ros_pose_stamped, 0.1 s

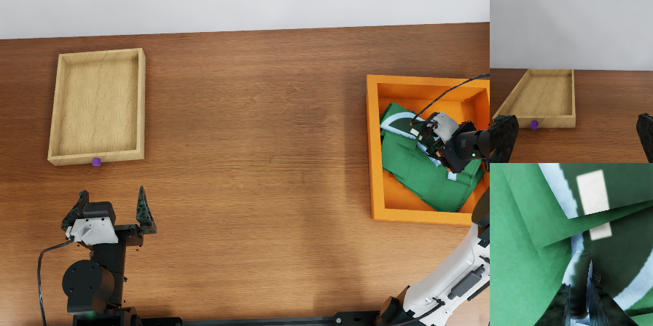R 370 -406 44, 29 35 -89, 67 -74 -7, 11. L 244 255 192, 100 3 -8, 3 -100 3, 101. Camera 15 10 903, 37 1 -93, -3 -100 -2
right_pose: {position: {x: 0.3702, y: -0.4062, z: 0.0442}, orientation: {x: -0.911, y: -0.340, z: -0.201, w: 0.115}}
right_gripper: {position: 0.0115}
left_pose: {position: {x: 0.2435, y: 0.2548, z: 0.1920}, orientation: {x: -0.734, y: -0.019, z: -0.679, w: 0.000}}
left_gripper: {position: 0.1008}

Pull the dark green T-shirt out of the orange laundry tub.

right_pose: {position: {x: 0.3722, y: -0.4079, z: 0.0463}, orientation: {x: -0.912, y: -0.341, z: -0.198, w: 0.113}}
right_gripper: {position: 0.0000}
left_pose: {position: {x: 0.2435, y: 0.2548, z: 0.1921}, orientation: {x: -0.734, y: -0.019, z: -0.679, w: 0.000}}
